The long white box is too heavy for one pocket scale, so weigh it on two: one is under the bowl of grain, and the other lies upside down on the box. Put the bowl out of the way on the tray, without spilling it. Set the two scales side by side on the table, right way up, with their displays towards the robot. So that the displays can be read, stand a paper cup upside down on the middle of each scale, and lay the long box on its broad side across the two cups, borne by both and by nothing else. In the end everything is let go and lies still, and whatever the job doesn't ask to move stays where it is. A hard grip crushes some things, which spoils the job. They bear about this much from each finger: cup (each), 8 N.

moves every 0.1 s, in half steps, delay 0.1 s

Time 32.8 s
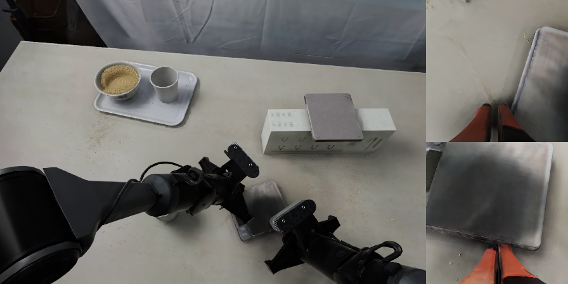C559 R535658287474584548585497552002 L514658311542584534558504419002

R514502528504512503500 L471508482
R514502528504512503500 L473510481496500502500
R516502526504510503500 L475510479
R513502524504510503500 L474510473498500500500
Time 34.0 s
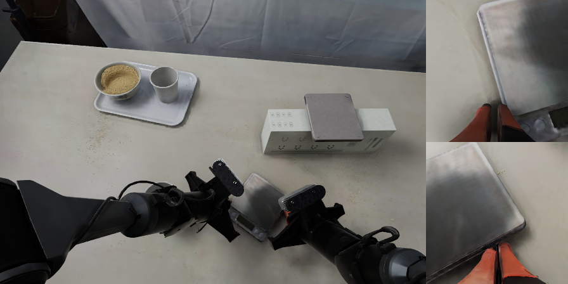C559 R539658297476579557591497542002 L508659303544583534556503417002

R511502521500508500500 L502500469500506500500
R509502519500506500500 L504500471500506500500
R508502517 L504500471500508500500
R506502515498504500500 L504500471500506500500
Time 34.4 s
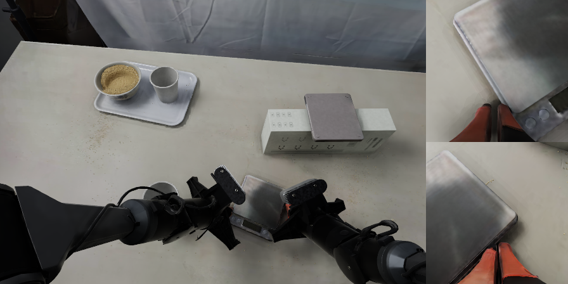C559 R540658301478578558592497539002 L508659299545583532553503416002

R506502513 L505500473498506500500
R503504508 L501500480
R503504508498502498500 L502500482498504500500
R503504508 L502500482
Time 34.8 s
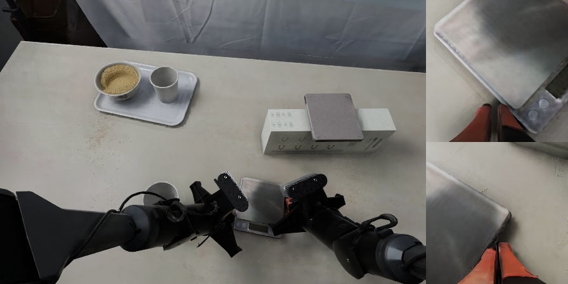C559 R541658303478578559593497538002 L510659296547583530551503414002

R503504506 L502500482
R503504506 L504500481500506502500
R503504506496504499500 L506500481
R503506506 L504500483
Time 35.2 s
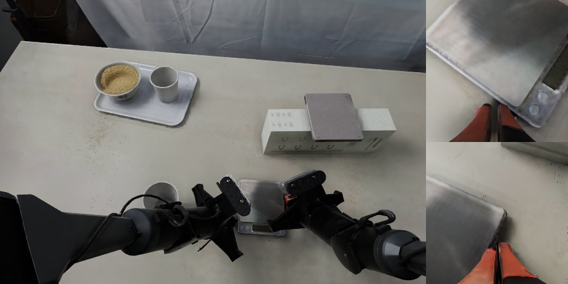C559 R540658305478578559593497537002 L511659294547583529549503413002

R504506499 L500500488
R503506496 L497500494
R505506493 L498500496
R505506493 L498500496
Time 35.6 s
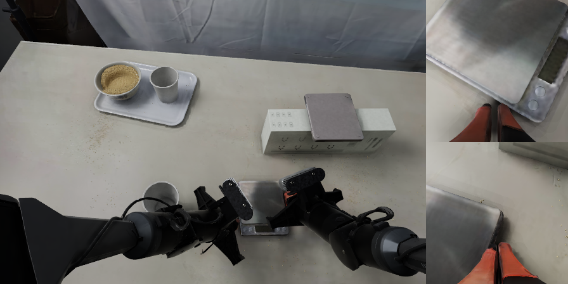C559 R540658306479578559593497537002 L511659292547583529548503412002

R503506496 L496500497
R503504496 L498500496
R502504498 L496500499
L496500499
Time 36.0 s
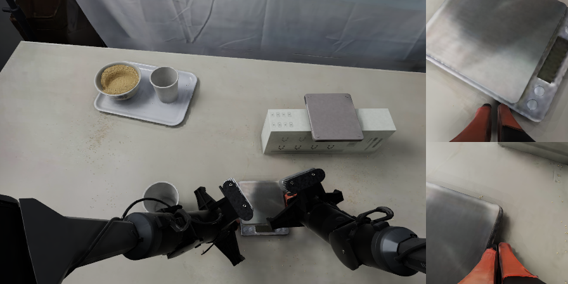C559 R541659305480579558593497536002 L512659292547583529548503412002

hold
hold
hold
hold
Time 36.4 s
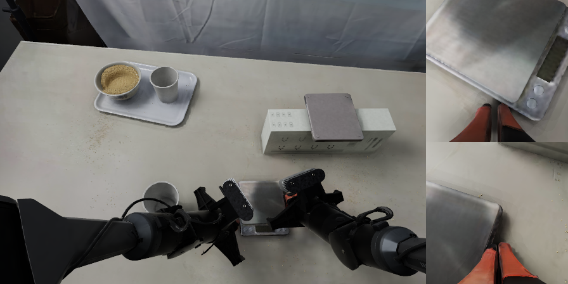C559 R541659305480579558593497536002 L511659292547583529548503412002

R511484494502502500500 L494492501
R525470491502506500500 L492484501
R531460488506504497500 L490478501500500498500
R530458486507502495500 L488476502
R523460489517492488500 L488474502502498498500
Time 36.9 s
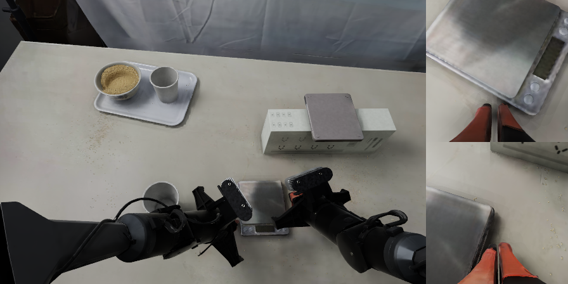C559 R543654305481578560594496535002 L511656291548583529547503412002

R515460494524482483500 L489470506
R516462502529478478511 L491458507503496494500
R516458512533478476511 L493448507504496487500
R520458518535482473518 L485444506506496485500
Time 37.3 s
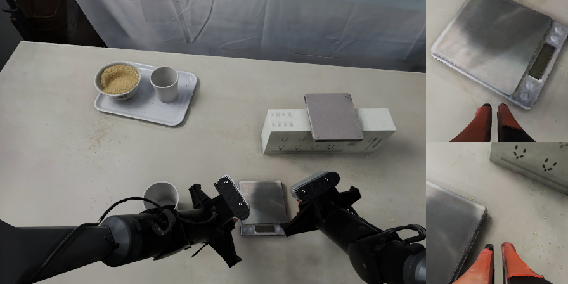C559 R546649304482572567589483543010 L509650291550581530548503412002

R525458521535484471513 L476444505508496485500
R527460521532486468506 L462450505506494487500
R529458520532486466500 L454452504506492487500
R529458518532488464512 L448456505506492487500
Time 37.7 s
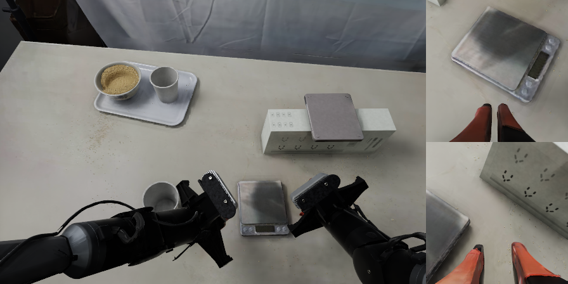C559 R549643307486563576579461548025 L504642290554577534550503413002

R529460518532490464512 L446456503508490487500
R529460518529492462518 L446458503508490487500
R526460517527492460513 L446460503508490487500
R526462515525492458506 L444466503508488487500
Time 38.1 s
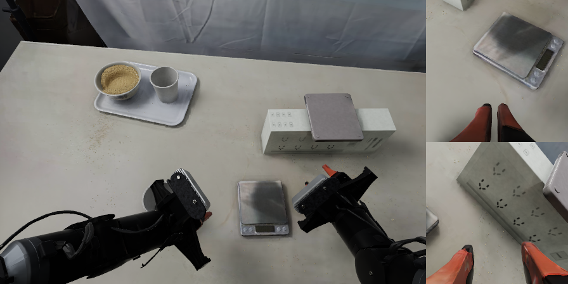C559 R553638310493553584565438545045 L495635290557572539554503416002

R524462515525492458500 L442470504508486487500
R524462515523494459512 L440480502507486489523
R524462515523496457512 L438484502507486489523
R524466513520496455506 L436492502507484491534
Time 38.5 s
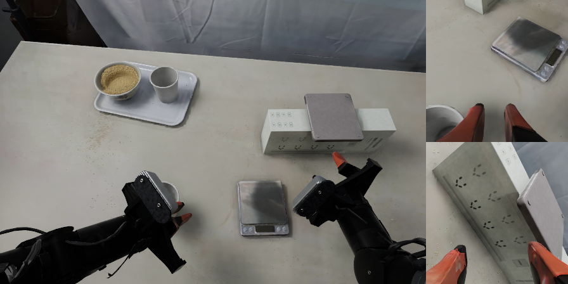C559 R557633313500544590545420539057 L485630289559567546559503420019

R524466513520498455500 L436498502507482491524
R522468513517500457512 L440502502505482493534
R520472512513500464512 L448504503505484493524
R518474512512502470506 L458502503505486493511
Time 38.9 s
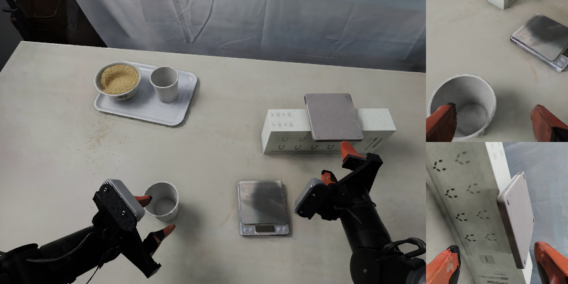C559 R561629315508535593521408532071 L472631288556563553567503426070

R511480509510500481500 L474500503503490496500
R509480509510502485500 L480498505503492496524
R507482507508502487500 L480498505505492495524
R507482507508502487500 L480500505503490496511
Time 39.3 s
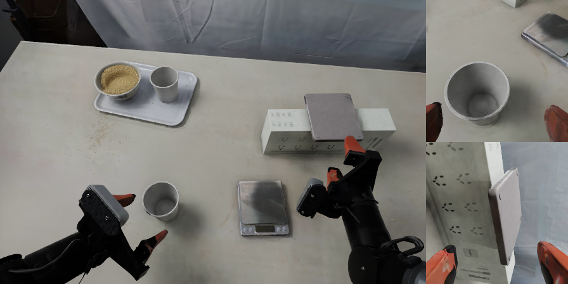C559 R562627316512531594510405530072 L468632288555562557570503429094

R507484507506502487500 L482498504503490496500
R507484507506502487500 L485496506505492493500
R505484507507502489500 L485496506505492495500
R505484505509502489500 L485498506505492495500
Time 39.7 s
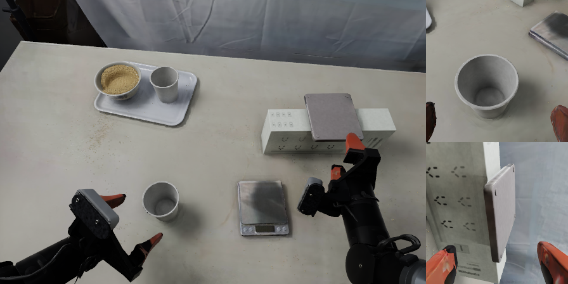C559 R563626317515529595504404529072 L465633288553560559573503431094

R504486503507500493500 L491494505503494496500
R502488504505500495500 L497494506503496496500
R502490502 L499492506
R500490502 L501494506
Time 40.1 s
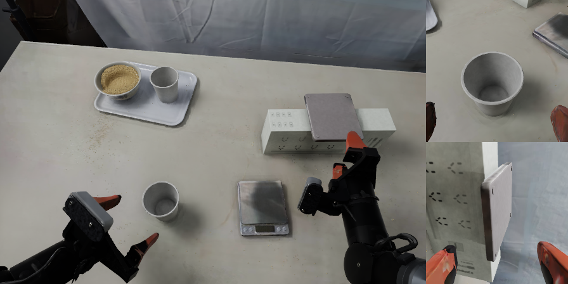C559 R563625317515527595500404528072 L463632288553559561574503432094

R500490502 L501494508
R500490502 L501494508
R500490502 L501494506
R500492502 L501498504
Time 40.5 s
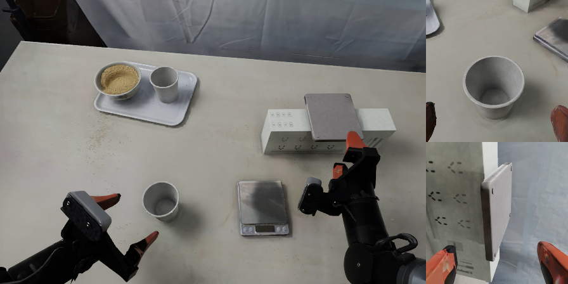C559 R563625317516527595500404527072 L463631288554557562574503433094

R498494502
R498494500
R498496500
hold
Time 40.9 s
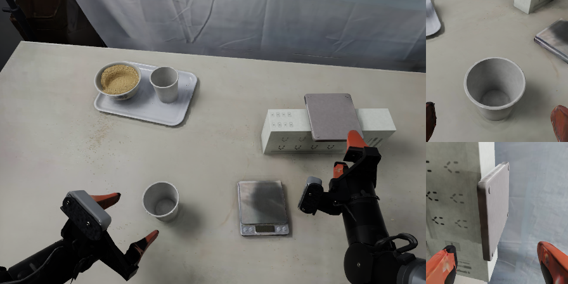C559 R564624317516526595500403526072 L463631289554557562574503433094

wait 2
R503504524508500499500 L514514516
R504508548514500498500 L529532535
R507512558510500499500 L538538545
R509512553 L540536547
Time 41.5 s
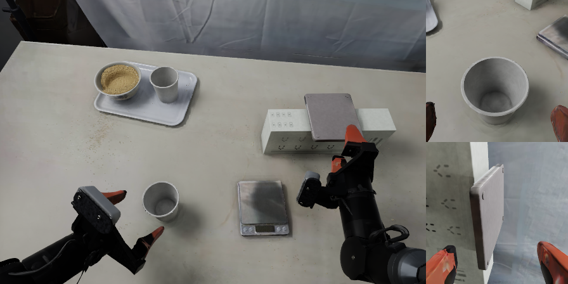C559 R563624323515520597500402520072 L467636293553559561574503433094

R510512547 L538532543
R511516541 L536526542
R510518529 L528514531
R509520519 L519506520
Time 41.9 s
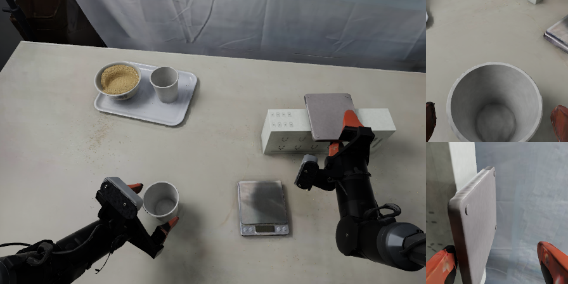C559 R565624331515517597500402518072 L472643299553559561574503433094

R505520509494500501460 L509502511502500498482
R504518503494500501460 L505500505502500500482
R504518499496500501460 L504498501502500500491
R504514499496500499463 L504496501
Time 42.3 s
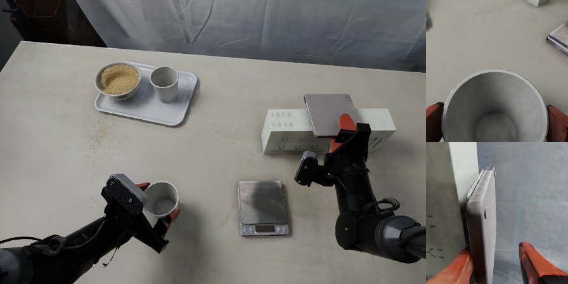C559 R565625332515519597500402519025 L473644300552559562575503434077

R506512499496502499476 L504496501
R506508499498502498490 L506496499
R506502499500502498491 L506498497
R506500499500502498491
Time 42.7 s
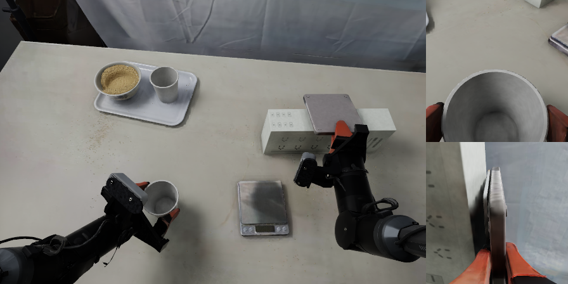C559 R564627332515520597500402521011 L473643300552558562575503434077

R503486496 L502492500
R503472492 L500486500
R503462490 L500472500
R500454488 L498462498
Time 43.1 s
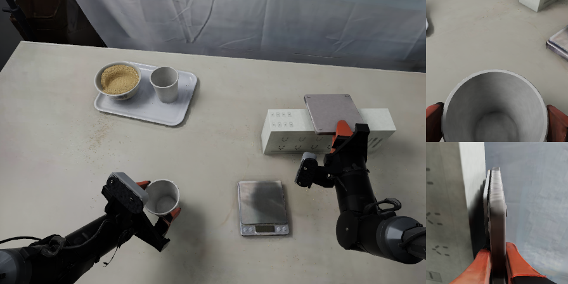C559 R565625331515521596498402522011 L474641301553557563575503434077

R498452486 L496454497
R496452484 L496450497
R494466489 L494470497
R495480493 L494488497
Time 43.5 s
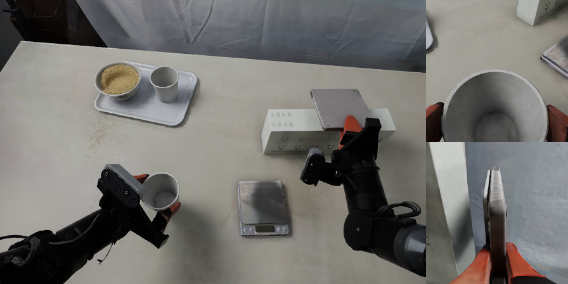C559 R566618329517521596499402521011 L474632301554557562575503433077

R494490497 L494500497
R494492497 L494502499
R494490497 L496500501
R494490497 L496500501
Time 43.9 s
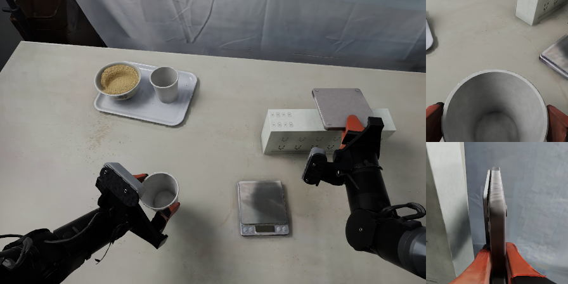C559 R566618329516521596499402522011 L474633300553558562574503433077

R494490499 L496500501
R496494501
hold
hold
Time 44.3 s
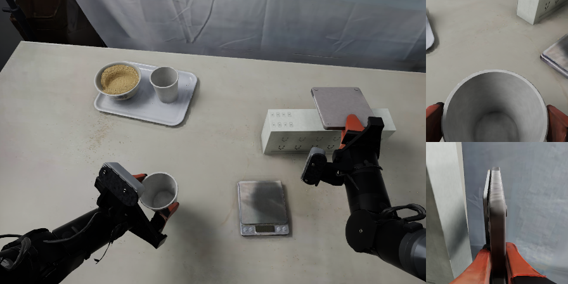C559 R565617329516521597499402521011 L473633300553558562575503434077

hold
R487494494504500518491 L499496506497494492500
R474490487506500533491 L496492513494486485500
R463488483508502545491 L496488519493482479500
R461490481506502550491 L497484521493480475500
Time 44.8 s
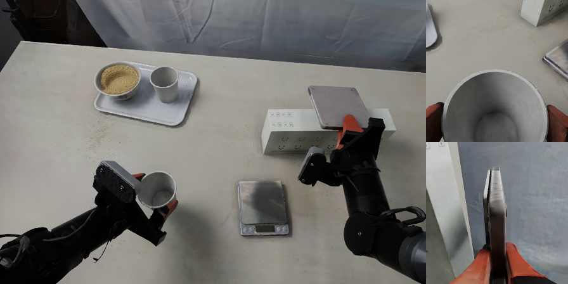C559 R562616328514520597509402519011 L472632301552558563578498437077

R463492479506502550491 L499484522492478473500
R465492478507502552491 L499486522493480475500
R465492480505502552491 L497486523493480475500
R465488480505502552491 L495486525492478473500
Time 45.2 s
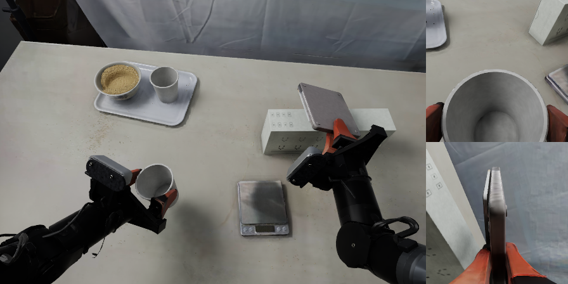C559 R555614324509519598539409515011 L472630305552553567584483448077

R465488480504502550491 L497486523492478473500
R463490481504502550491 L497486523492478473500
R463492481502500550491 L497486525492478471500
R465492480503500552491 L495486527492478471500
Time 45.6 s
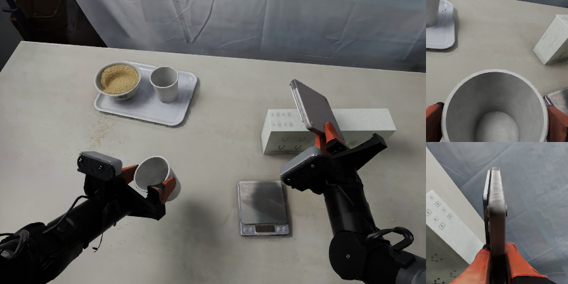C559 R549612321505519598560421512011 L471628308551550570586471458077

R465490480503500552491 L495486525492480471500
R465490480500500550491 L495486525492480471500
R465490482500502550491 L495486525492480471500
R465490482499502551491 L495486525492482473500
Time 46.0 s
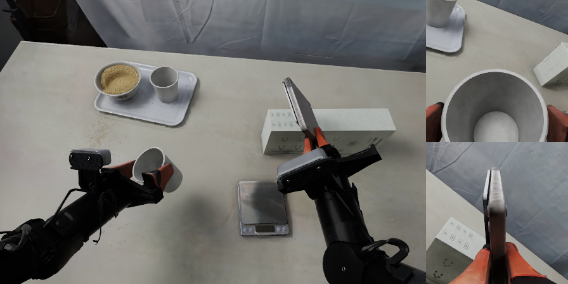C559 R542609317499518598582444511011 L470625312550545574584453472077

R463490483499500551491 L495486525492482473500
R464488485499500551491 L495486523494482471500
R460490485497500551491 L497486523494482471500
R460492485497500551491 L497486523494482471500
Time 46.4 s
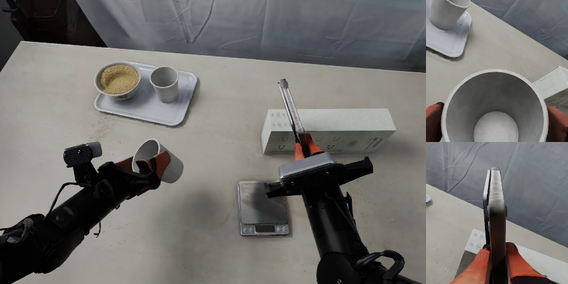C559 R537609314495519598593466511011 L469623315549541577579442482077

R460496485495502551491 L495486525494482471500
R460498485493502551491 L493486525494482471500
R460502485492502549491 L491486525494482469500
R462504487490502550491 L491486525494482469500
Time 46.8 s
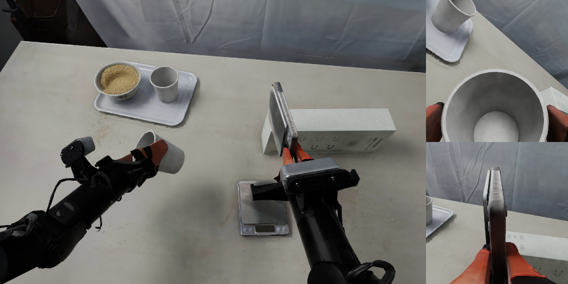C559 R531608311491521597599494511011 L468621318547537580570429491077

R460510485488504548491 L493486525494484469500
R460516485486504548491 L493484525494484469500
R458522485486506546491 L493484525494484469500
R460528485484506544491 L493486525494486471500
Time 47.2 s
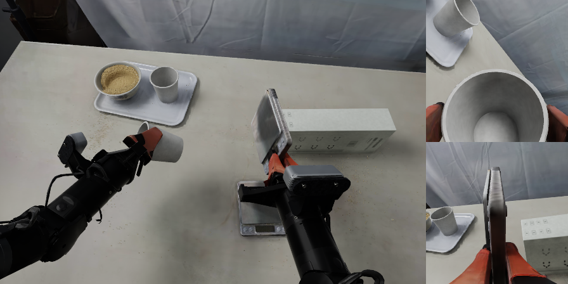C559 R524610308487524596596526507011 L467619322545532583556417502077

R460530487483508543491 L493486525496486470500
R462532487483508543491 L493486525496486470500
R460532485483508543491 L495486525496486468500
R460534485483510541491 L493486525496486468500
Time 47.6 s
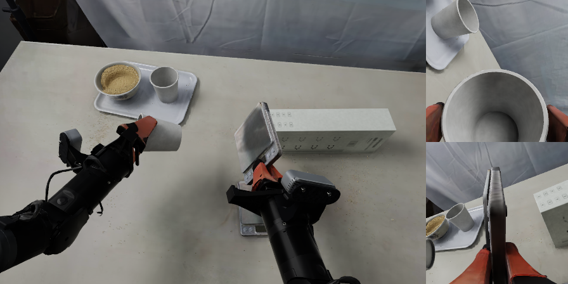C559 R519614305485530594587550498011 L466617326544528585541409509077

R460534485481512541491 L491486525496486468500
R460534485481512541491 L491486525496486468500
R462534485483512541491 L491486525496488468500
R460536485483512539491 L491486525496488468500
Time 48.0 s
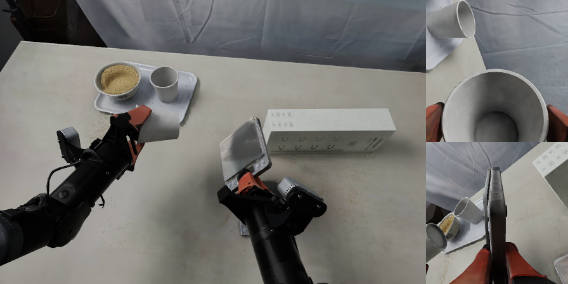C559 R513619302484535592571569486011 L465615330542523588523404514077

R460536485483514539491 L491486523496488468500
R460536485483516539491 L493486523498490468500
R461536483483516539491 L493486523498490468500
R461536483483516539491 L493484523498490468500
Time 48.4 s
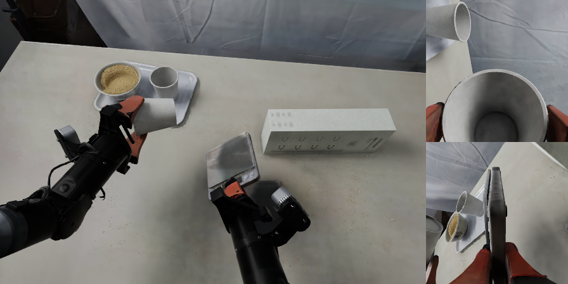C559 R507624300484540590552581473011 L464612333540519590505402518077

R461536483483518539491 L496490517499494480500
R461536483483520539491 L497494510501496490500
R461538483483520539491 L497500504
R464538485483520539491 L496500502
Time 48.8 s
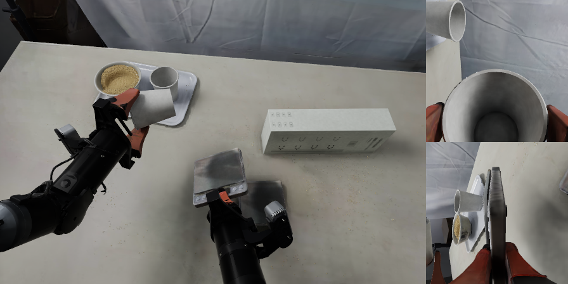C559 R501629297485544588527588460011 L464611335540516590496402519077

R468540486483522539491 L496500502
R470542488483524537491 L496500502
R476546489489514524491
R481548490494504513491
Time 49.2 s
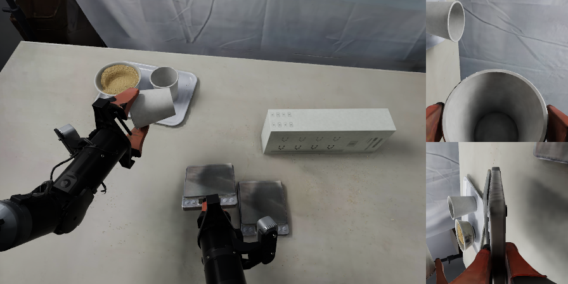C559 R497633295487548587505588452011 L463611335539515591495402519077

R487548496
R490542497
R492538499
R496530499501496496491
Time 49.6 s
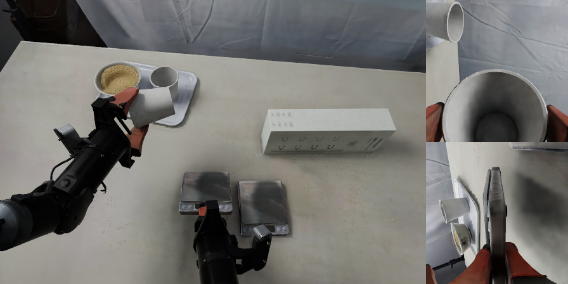C559 R495639294486549586498587450011 L463611335539515591495402518077

R498526498501496494491
R500524498501496494491
R500526500501496494491
R500526500501496494491
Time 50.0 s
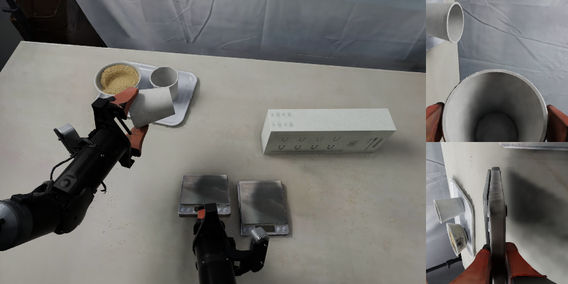C559 R495643294486550586498586450011 L463611335539515591495402518077

R502526502501496494491
R502520502501496494491
R502514502501496494491
R502512500501496494491
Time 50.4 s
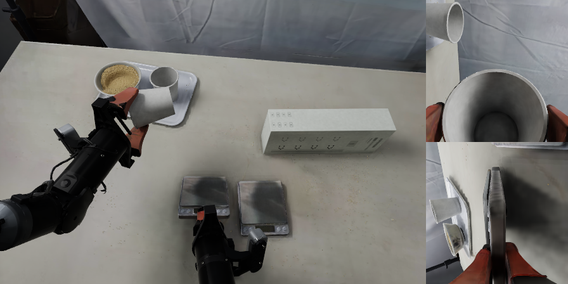C559 R494645294486550586498586450011 L463611335539515591495402518077

R504512499501496494491
R504512499501496494491
R504510499501496494491
R502508500
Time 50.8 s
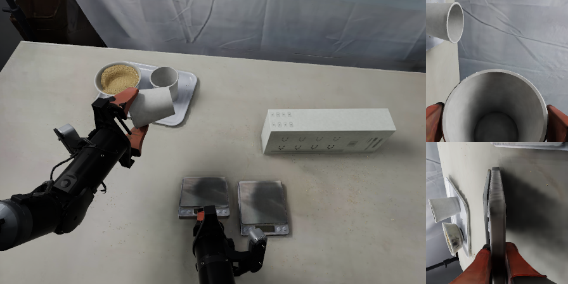C559 R495646294486550586500586450011 L463611335539515591495402518077

R502504500
R502504500
hold
hold
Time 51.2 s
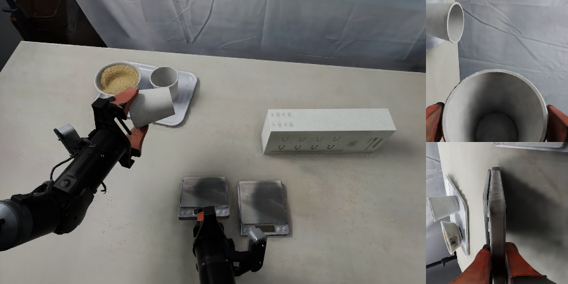C559 R495646294485549586501587450011 L463611335539515591495402518077

hold
R502504500500500500514
R502504500500500500513
R502504500500500500531
R500504500500502500523
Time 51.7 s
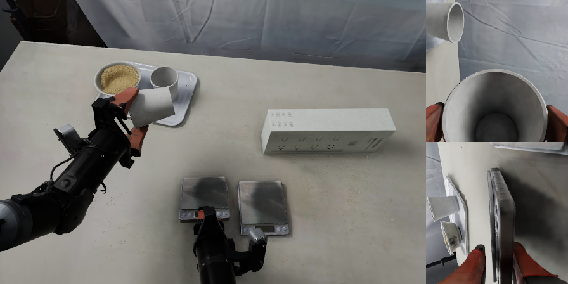C559 R495646294485549586502587450034 L463611335539515591495402518077

R498502500500502500533 L515500494500504500500
R498502500500500502523 L529500488500508500500
R498502500500500502532 L538500485500512500500
R498502498500500502523 L546500482500514500500
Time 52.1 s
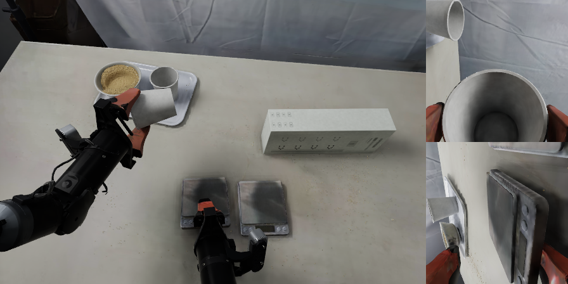C559 R495647294486549586501587451078 L465611334541515590496402519077

R499502494500500500522 L548500482500514500500
R499502490500500500512 L550498481500516500500
R500502482500500500506 L550496481500516500500
R503504475 L550494483500516500500
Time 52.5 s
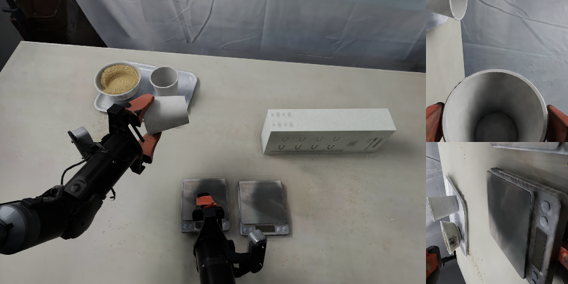C559 R494647293485549586502587451099 L472612331547516587498402519077

R504504469 L552494483500516500500
R506502467 L552496481500516500500
R510474466498504500485 L550498481498514500500
R512446468498504500485 L548498484498514500500
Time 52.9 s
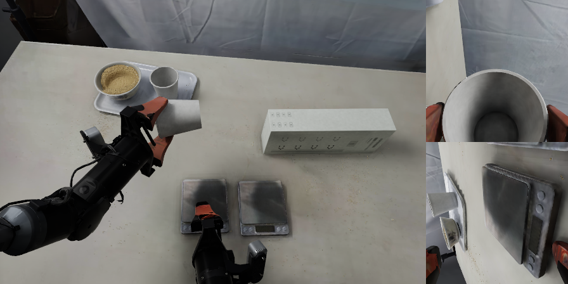C559 R494646287485548586502587452093 L479611329553516583499402519077

R513440476498502500492 L539498487498512500500
R522444495506490499500 L541498487500512500500
R532452512510476501500 L546498482500514500500
R540450527515470506500 L548498482498514500500
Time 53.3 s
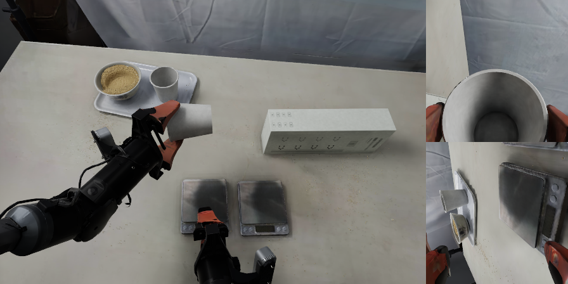C559 R497636286481545587504589455085 L484611327557516580500402520077

R541446539516468512500 L548496482500514500500
R528460531509474511500 L539496487500510500500
R530460528507476511500 L536498485498510500500
R534456532507478511500 L536498485500510500500
